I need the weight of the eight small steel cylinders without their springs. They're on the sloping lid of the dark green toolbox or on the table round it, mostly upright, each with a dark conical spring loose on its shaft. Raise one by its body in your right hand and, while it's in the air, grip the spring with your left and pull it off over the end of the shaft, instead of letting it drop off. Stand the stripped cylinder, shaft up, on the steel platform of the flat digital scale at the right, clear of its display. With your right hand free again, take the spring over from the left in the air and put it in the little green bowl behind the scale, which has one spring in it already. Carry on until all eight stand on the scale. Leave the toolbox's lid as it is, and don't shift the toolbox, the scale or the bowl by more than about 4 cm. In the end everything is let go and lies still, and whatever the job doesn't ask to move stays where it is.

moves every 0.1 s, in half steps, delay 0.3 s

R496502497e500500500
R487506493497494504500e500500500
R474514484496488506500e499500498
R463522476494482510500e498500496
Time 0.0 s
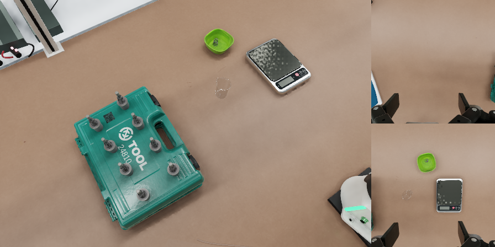C564 R553589407504600500583497556089e616535310 L335571265506600501579494561091e399525175

R454528467493476513500e498500496
R445532458490472516500e497500495
R437536451489470519500e497498495
R431538443490466521500e496498493
R427540436489464523500e496498493
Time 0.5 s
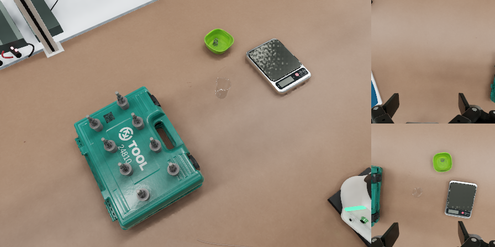C564 R544595401496600494572507569089e615535309 L335571265506600501579494561091e399525175

R425540428489462526500e495498491
R425542424488462529500e497498490
R425542419489462530500e497498490
R428542416490462534500e498498487
R429542413493464535500e498498487
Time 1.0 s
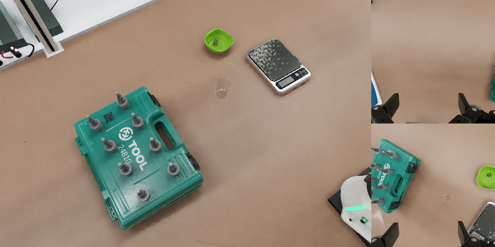C564 R522606382478595477538530588089e613535308 L335571265506600501579494561091e399525175

R433542408493468535500e500496487
R439540407494470537500e498498487
R446540411495472538500e498498487
R452540414496474536500e498498487
R457542416498478535500e496498488
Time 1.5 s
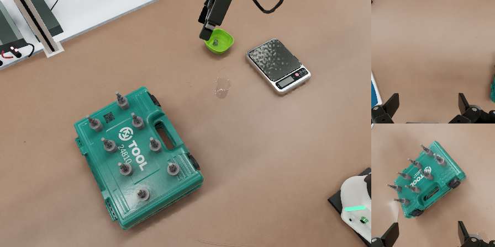C564 R503618358460582459494542591089e612535306 L335571265506600501579494561091e399525175

R464542420500482536500e498498487
R474546426502484535500e498498487
R482546429505488531500e500498487
R487546435505490527500e500498487
R495548437508492525500e501498488
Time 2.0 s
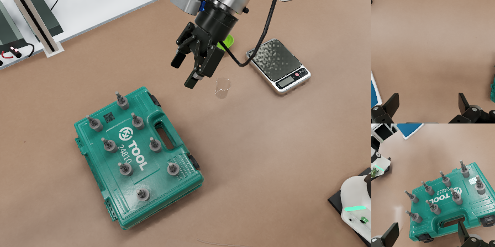C564 R493628337447568449465537586089e611535304 L335571265506600501579494561091e399525175

R501548445509494522500e501498488
R508550449510496520500e501498488
R512548453509496518500e500498491
R517548458510498515500e500498491
R519546463511498512500e502498490
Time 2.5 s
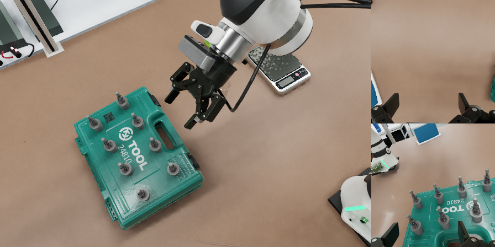C564 R491641321438558447450522584089e610534301 L335571265506600501579494561091e399525175

R521542467512498510500e502498490
R522536473511498508500e502498490
R522532477510500506500e503498492
R520528481509500504500e503498492
R517522485508500503500e504498494
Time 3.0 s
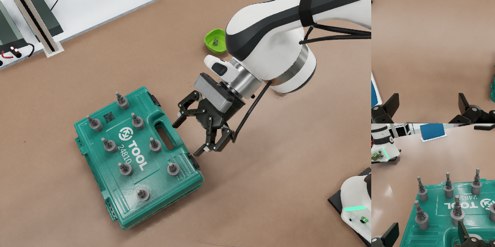C564 R497654310433555451445507583089e609534299 L335571265506600501579494561091e399525175

R512514489505498502500e502498495
R508506494e503498496
Re503500496
hold
hold
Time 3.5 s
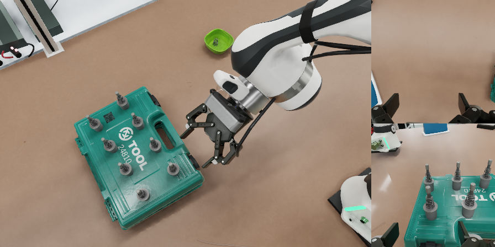C564 R501660307432556453444502583089e609534298 L335571265506600501579494561091e399525175

hold
hold
R485514488501502502462
R467528479501502502462
R458538474502500499466
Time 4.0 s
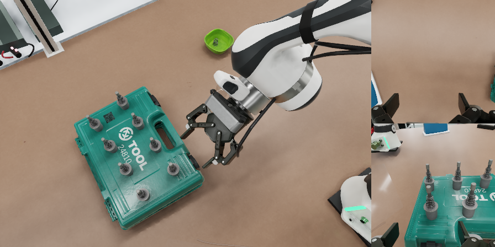C564 R501660307432556453444502583089e608534298 L335571265506600501579494561091e399525175

R459534481500500500475
R471522488500500500485
R481518489500500500495
R486510494500500500460
R489508496500500500460
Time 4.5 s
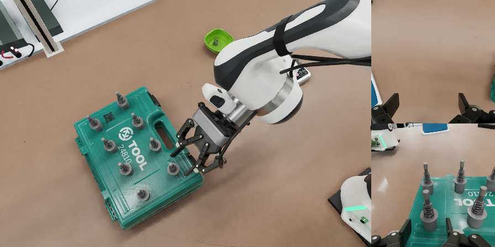C564 R493667301431556453444501583051e601537301 L335571265506600501579494561091e399525175

R496506500502500499460
R496502500502500499461
R499494498500500500471
R499488498500500500474
R502474504498502501474
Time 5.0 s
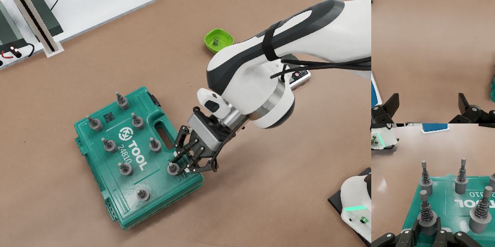C564 R491668301432556454444501583025e599538301 L335571265506600501579494561091e399525175

R506464508498504501474
R521450528497508504490
R532440544495514507490
R541436558495516512490
R542440560495516512490
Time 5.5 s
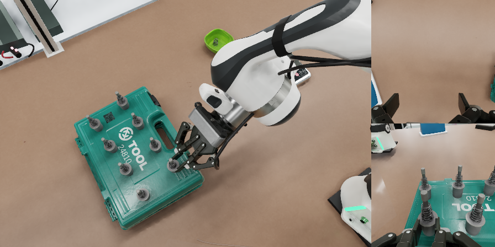C564 R492661303429555456448500585025e604536299 L335571265506600501579494561091e399525175

R533456546496512509490
R523466533496510506490
R511486512
R502494504
hold
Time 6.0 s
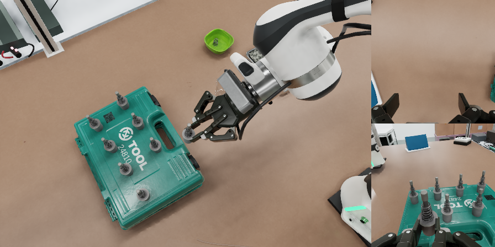C564 R501648317419547464460500591025e618532295 L335571265506600501579494561091e399525175

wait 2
L503504505500502500500e500500500
L510514520504508498500e498502505
L521528541504516495500e498504510
L534542559507524492500e495506516
L546554577511530490500e493508522
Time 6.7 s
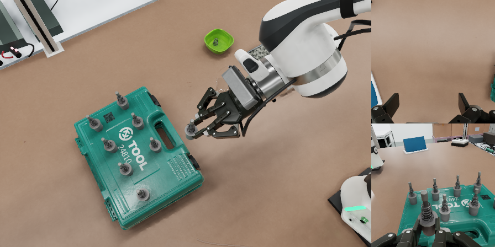C564 R502647317419547465460500592025e619532294 L336572267506600502581494559091e399526176

L559562589514534488500e495508521
L573572595516540487500e494510523
L590578602519544484500e491512527
L605584606522546482500e491514527
L616586605526546480500e490514530
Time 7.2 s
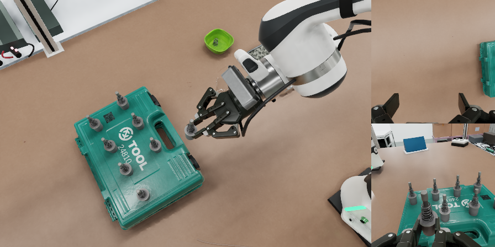C564 R501647317419547465460500592025e619532294 L350587288518598508593481530091e397528181

L630584602528546479500e491516531
L645580595529546478500e491518531
L653576588532544479500e489520532
L661572578534540478500e490520530
L663564565536536477500e490520530
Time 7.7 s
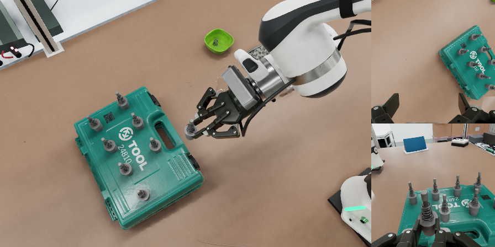C564 R501647317419547465460500592025e619532294 L384609316542589517590462480091e395532190

L663556552537534479500e489520528
L659548540537530481500e489522528
L655540527536526482500e489522526
L647532515534520483500e490522525
L637524504533518485500e489522523
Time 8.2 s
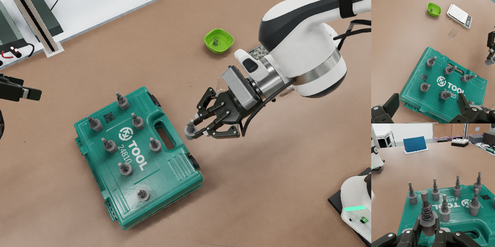C564 R501647317419547465460500592025e619532294 L424624331563574524570460441091e393538197

L627518494530514489500e490520521
L615514484527512491500e489520519
L604510476526510494500e488520517
L595506470524508494500e488518515
L583502465521506498500e487518514
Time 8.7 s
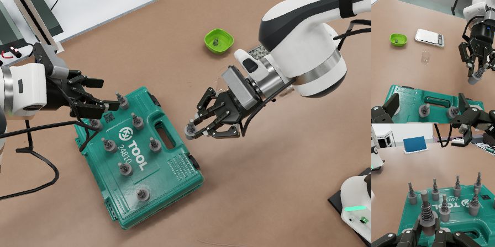C564 R501647317419547465460500592025e619532294 L466632332577555531551475418091e391544204

L570500462520506499500e488516513
L559498461516506501500e489514510
L551498463514506502500e489514510
L543496465513504503500e491512509
L533498468510504502500e492510506
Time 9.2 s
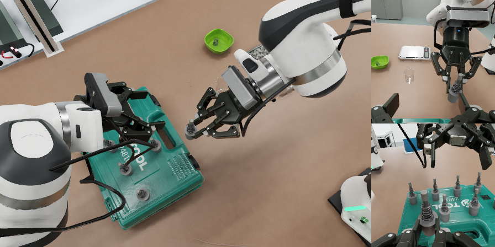C564 R501647317419547465460500592025e619532294 L487633323581548535544491411091e389548208

L523498475508502503500e493508504
L516496483505502502500e493506504
L510498488e495504503
L502500495e497502499
hold
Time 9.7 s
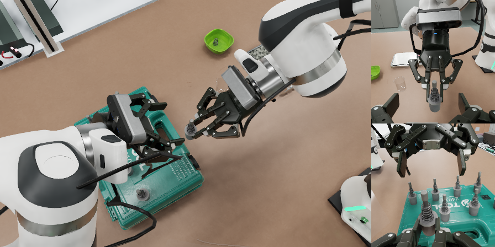C564 R501647317419547465460500592025e619532294 L496632316581547536541500409091e387550210

hold
hold
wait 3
L511510504500500500460
L522522507501500502460
L530528514503500501460
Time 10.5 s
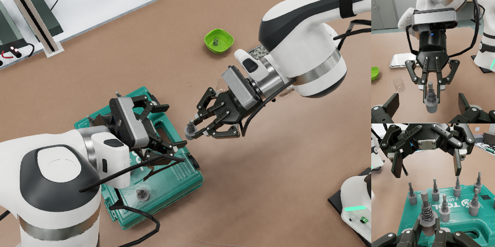C564 R501647317419547465460500592025e619532294 L496632315581547536541500409091e387552211

L529524517502500499460
L519514515502500499469
L513510512500500500480
L510504506500498500460
L507504505500500500464
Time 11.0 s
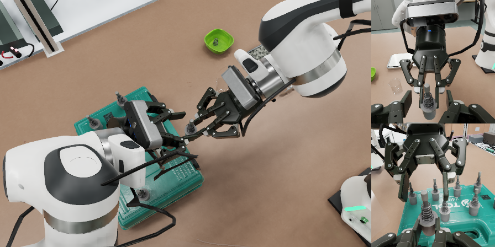C564 R501647317419547465460500592025e619532294 L502638317581546536540500408047e389558216

L505504504501500502465e508500503
L502500504500500500475
L503500501500500500485
L501500502500500500486
L501496502500500500486
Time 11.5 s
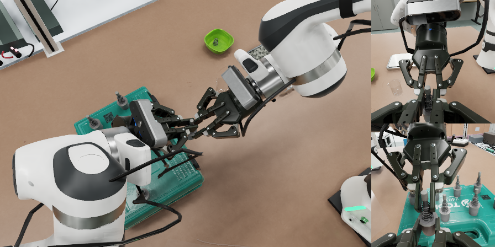C564 R501647317419547465460500592025e619532294 L504638318581546536540501409015e390559217

L501492502500500500486
L500478500
L500466500
L499450498
L499442498
L498446496
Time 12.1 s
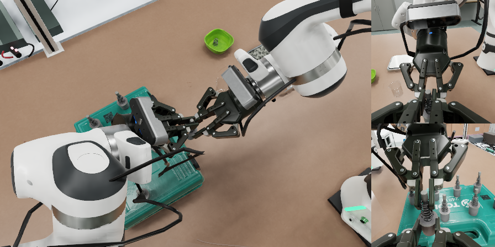C564 R501647318419547465460500592025e619532294 L504634319581546537541501409014e391555215

L498458496
L499482498
L500496500
L500504500
hold
